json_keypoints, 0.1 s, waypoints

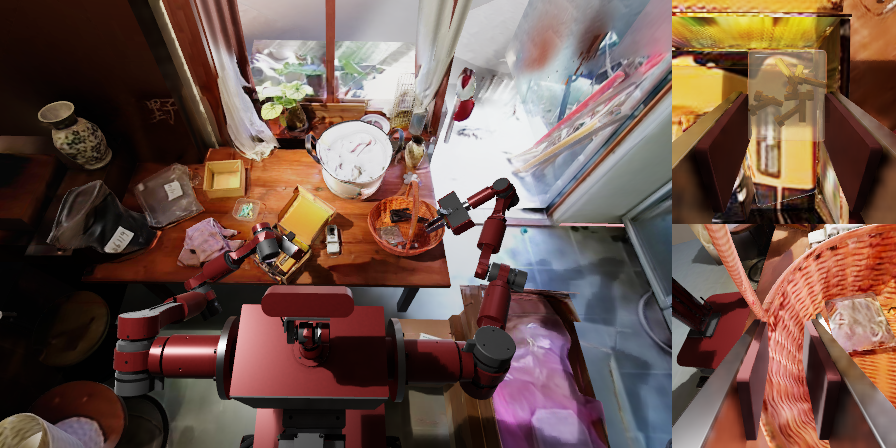R 525 -394 171, -28 78 -56, 95 15 -27, 18. L 464 121 100, 24 -20 -95, -60 -80 2, 36. Camera -160 -45 1350, 51 0 -86, 1 -100 1
{"right": {"points": [559.0, -486.8, 239.3, 507.1, -396.5, 176.7, 543.2, -391.0, 166.3]}, "left": {"points": [434.7, 145.4, 214.2, 446.9, 98.4, 100.9, 480.4, 143.5, 99.8]}}

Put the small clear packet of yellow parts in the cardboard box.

{"right": {"points": [582.6, -470.3, 232.9, 527.9, -388.9, 161.3, 563.6, -380.0, 154.0]}, "left": {"points": [437.3, 147.8, 201.1, 452.4, 105.1, 87.9, 478.6, 140.4, 86.6]}}
